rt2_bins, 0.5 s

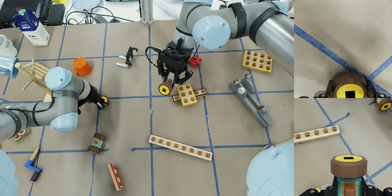R 519 -75 167, -39 26 -88, 53 85 2, 32. L 532 217 13, 16 -20 -97, 77 63 0, 52. Camera 177 -20 802, 42 4 -91, -2 -100 -5

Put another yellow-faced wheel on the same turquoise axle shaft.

0 128 128 128 128 128 128 253 128 128 193 128 128 128 221
